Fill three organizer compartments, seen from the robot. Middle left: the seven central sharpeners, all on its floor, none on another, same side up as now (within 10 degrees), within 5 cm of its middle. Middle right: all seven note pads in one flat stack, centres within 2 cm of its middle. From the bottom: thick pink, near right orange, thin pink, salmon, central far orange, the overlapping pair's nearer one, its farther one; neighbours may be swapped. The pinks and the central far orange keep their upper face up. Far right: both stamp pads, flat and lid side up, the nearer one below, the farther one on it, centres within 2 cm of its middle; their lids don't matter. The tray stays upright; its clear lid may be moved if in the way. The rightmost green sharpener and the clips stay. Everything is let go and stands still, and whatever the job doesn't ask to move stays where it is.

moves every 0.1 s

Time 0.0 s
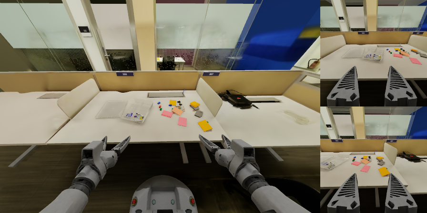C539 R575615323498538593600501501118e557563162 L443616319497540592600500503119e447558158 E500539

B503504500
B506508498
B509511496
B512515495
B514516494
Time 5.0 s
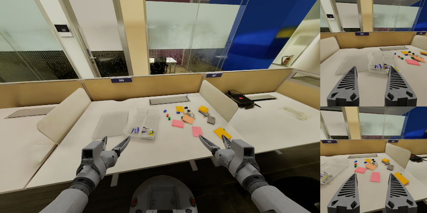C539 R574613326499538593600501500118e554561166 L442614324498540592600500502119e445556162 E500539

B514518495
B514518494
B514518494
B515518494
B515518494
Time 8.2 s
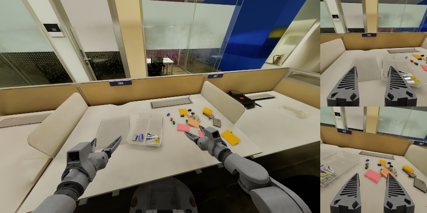C538 R552627349476543587594487532103e571591189 L427610319489540591599500513119e442549159 E500539

R479509531498488493500 L475491490501493500500e495482495
R480507530498489493500 L479491491500494500500
R482505531498489493494 L478492490500494500500
R482505532497488493494 L474491489500493500500
R485503529497489494500 L476492490500494500500e493484497
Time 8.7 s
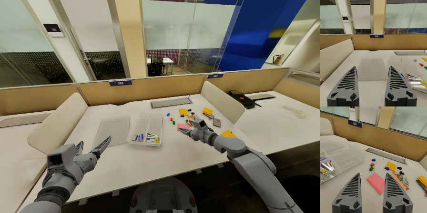C538 R542632362465551579584480551093e582601214 L415606315479540589597500523119e443542158 E500539

R485500531496489494496 L477491491500494499500e488483498
R482499532495488493495 L479491491500494500500
R487496529496491494500 L483493493500495500500
R490494529495490493495 L482493493500495500500e493487499
R487496528492488492495 L480493492500495500500e489485499
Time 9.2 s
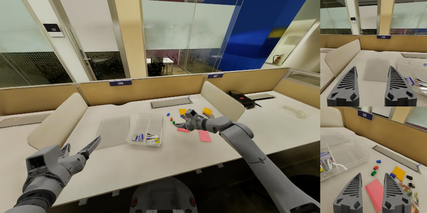C538 R533635374457564564570478568085e592601244 L405602311470540587595500533119e440536157 E500539

R493492529491488490500 L486494494500496500500
R498491527490489490500 L490495495
R503491521489491490500 L495497497e490491500
R505490517489492490500 L498499499e487492501
R506490512489492489500
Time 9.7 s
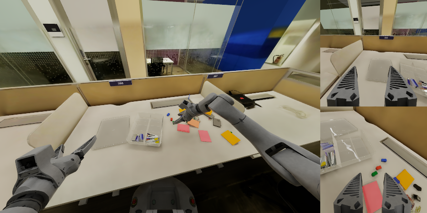C538 R531637380460583539552485584084e598587277 L401601310468540586594500535119e436532157 E500539

R508490510490492489500
R511489509491493488500
R511490506491493487500 Le491494501
R511490503491493487500 Le489494502
R511490502492493487500
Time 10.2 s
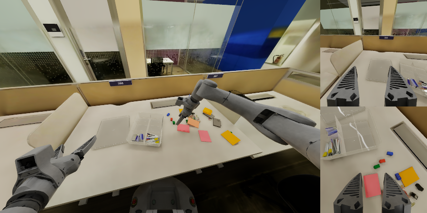C538 R535639378474595518538493592084e597570297 L401601310468540586594500535119e433531157 E500539

R511496500493493488500e494459529
R509501499495493490500e494465522
R510498505497494491500
R503498503499497496500 Le488494502
R501499500499497497500 Le486494503
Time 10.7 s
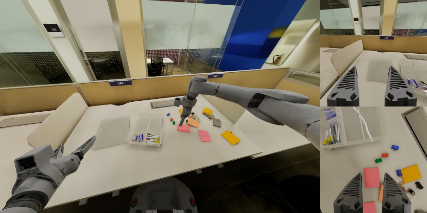C538 R541641376490599506528497596084e594557306 L401601309468540586594500535119e432530158 E500539

R504503497498497496500e497485507 L502500500
R504504496497497495500e497482509
R503498503499497496500
R500499501499497498500
R500501497499498498500 Le488495503
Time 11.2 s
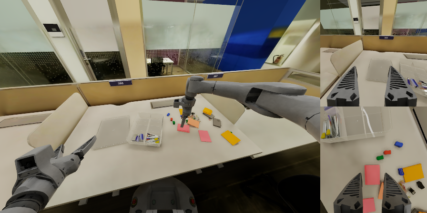C538 R543643375496600502524499597084e592552309 L401601309468540586594500535119e430529158 E500539

R502503496499498498500e498486505 Le487494503
R503503497498498497500e498483506
R502497504500498498500
R498497502
R497500498
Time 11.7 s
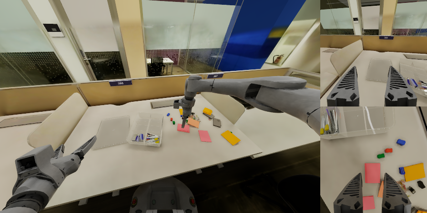C538 R545643374500600501523499597084e591548310 L401601309468540586594500535119e428528159 E500539

R497501498
R498501497
R498501497
R498500498
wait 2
R490507501
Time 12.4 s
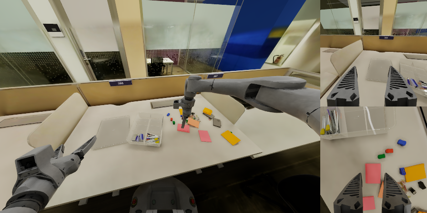C538 R544644374500600500522500598084e591548311 L401601309468540586594500535119e427528159 E500539

R482513502
R486519502
R494520501e491505502
R499521500e495503500
R501518503
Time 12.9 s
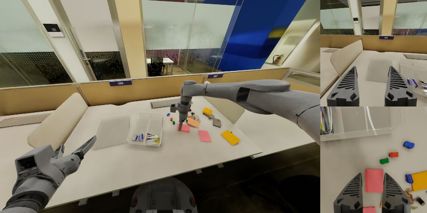C538 R539652373499600500522501598084e586551312 L401601309468540586594500535119e427528159 E500539

R501513503
R501512500
R501508500
R501505500
R501503501
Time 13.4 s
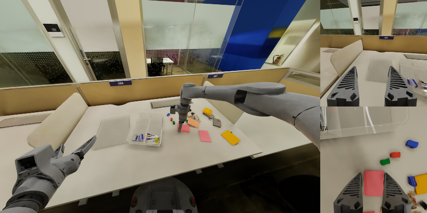C538 R539656374499600500522500598084e585553311 L401601309468540586594500535119e427528159 E500539

R501503502
R502502502
R502501502
R502501501500500499477
R502501501500500499477
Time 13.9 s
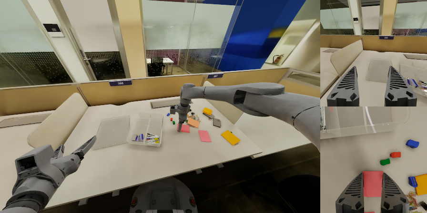C538 R539657374499600500522500598072e585553311 L401601309468540586594500535119e427528159 E500539

R501500501500500500490
R501500501500500500490
R501500501500500500490
R501489501
R501478501
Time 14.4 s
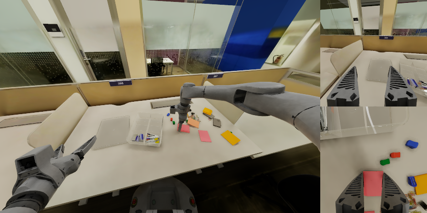C538 R539655374499600499521501598072e585552312 L401601309468540586594500535119e427528159 E500539

R494461500501499500490
R487450499501498500490
R470454497500497500490e486466513
R458464496e474471514
R455476500502498500490
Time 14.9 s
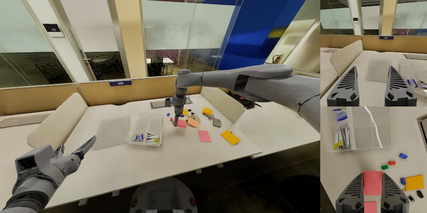C538 R527637372500600499518501598072e580540316 L401601309468540586594500535119e427528159 E500539

R459488499501498500490
R461494496500498500490
R460496494
R459498493500498500490
R460500492e467494502
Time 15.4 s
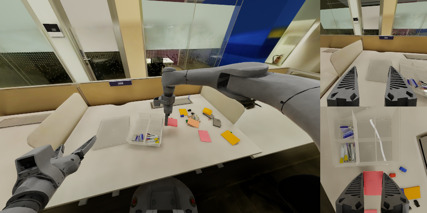C538 R509635370500600500515500599072e565540318 L401601309468540586594500535119e427528159 E500539

R460500492499498501490e467493501
R461497499
R461498497501498500490
R463500493
R469501493500498500490
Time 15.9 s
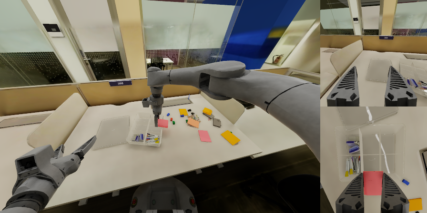C538 R491634368500600500513500599071e549539317 L401601309468540586594500535119e427528159 E500539

R475502495
R480502496
R488501497e486494497
R491503497499499500490e489494497
R490500503
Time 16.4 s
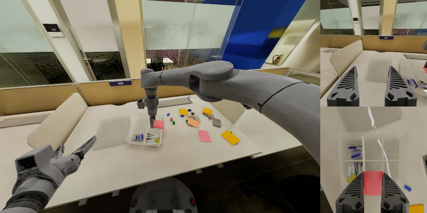C538 R484636367500600500511500599071e541538315 L401601309468540586594500535119e427528159 E500539

R489501500
R491502497
R494503497500499500490
R495503498
R495503499
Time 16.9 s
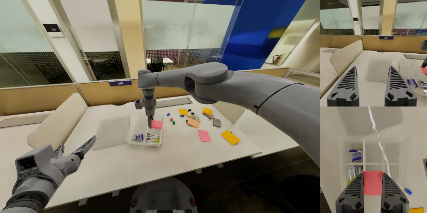C538 R480636366500600500511500599071e537539314 L401601309468540586594500535119e427528159 E500539

R495503499
R496503499
R498502499
hold
hold
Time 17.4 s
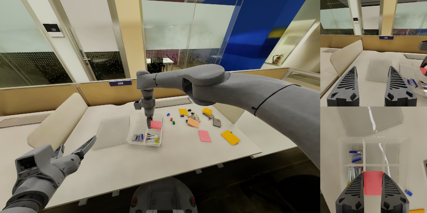C538 R479637366500600500510500599071e537540313 L401601309468540586594500535119e427528159 E500539

hold
R501503500501500506490
R502506502501500513490
R507508502501500516490
R509509502501501516490
R507510499500501516490
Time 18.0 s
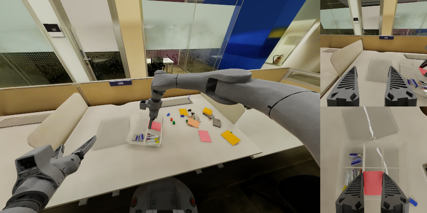C538 R479639367477597503509499600071e559545317 L401601309468540586594500535119e427528159 E500539

R507510499500501516490
R506510499501501516490
R505509499501501516490
R504511498500501510490
R503512498499501504490
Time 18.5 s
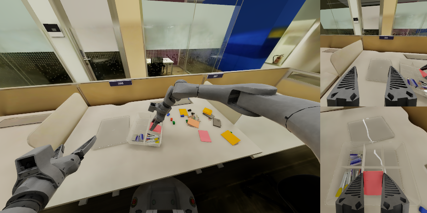C538 R481644367457590504510500600071e579555312 L401601309468540586594500535119e427528159 E500539

R499507499
R500505501
R501503501500500500514
R500501501500500499505
hold
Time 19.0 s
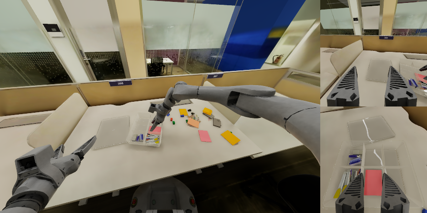C538 R480646367456590504510501600073e579556312 L401601309468540586594500535119e427528159 E500539

hold
hold
R506488499
R511477499
R524469497504493498500
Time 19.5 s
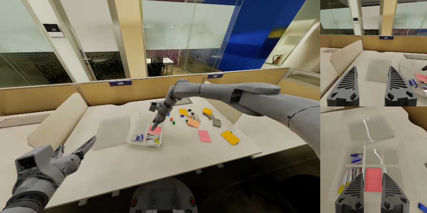C538 R484641366457590503508500600074e582553312 L401601309468540586594500535119e427528159 E500539

R535467497507486496500
R540478498508484495500
R538488500508486496500
R532494498506489497500
R531495498505489496506
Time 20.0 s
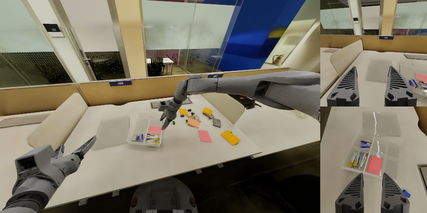C538 R502636363464593504484490598075e597543309 L401601309468540586594500535119e427528159 E500539

R534496498505487496506
R531495498505488497500e521496487
R531495497505488496500e521498486
R533497494504488496500
R531499494503489496500
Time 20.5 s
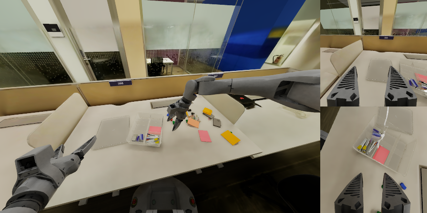C538 R519636361471596504462485591078e607540303 L401601309468540586594500535119e427528159 E500539

R532497497504488497500
R533497497505487496500
R532497496504488496500
R531496496503488496500
R534496496503487496500
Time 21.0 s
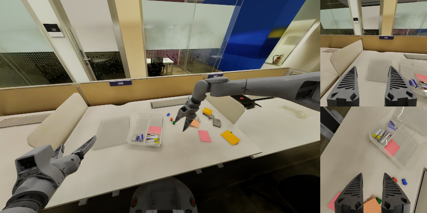C538 R536636359478597504442483579079e615538296 L401601309468540586594500535119e427528159 E500539

R531497497503488497500
R532497497503488496500
R536498497503487495500
R533497498503488496500
R533497498503488496500
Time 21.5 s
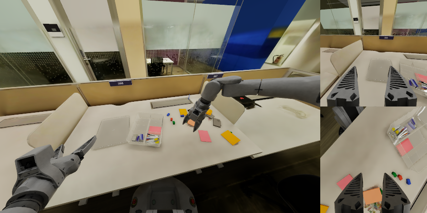C538 R553635357484599505424485563079e620536289 L401601309468540586594500535119e427528159 E500539

R536498497503487496500
R533498497502488496500
R533498496502488496500
R535498496502487496500
R533498497501489496500e506492491
